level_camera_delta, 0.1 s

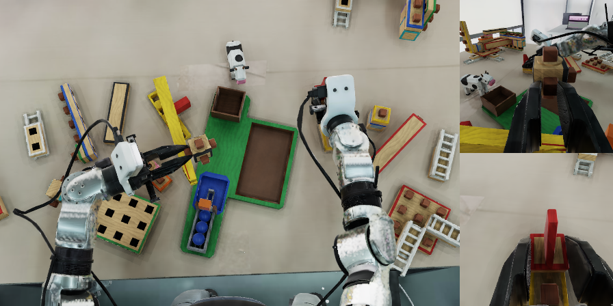R 181 895 414, -14 48 87, 99 1 15, 31. L -75 782 249, 93 -1 37, 37 -2 -93, 13. Camera 928, 0 95 31, 100 0 0

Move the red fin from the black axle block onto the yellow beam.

R498505500500499500469 L500500500500500500487
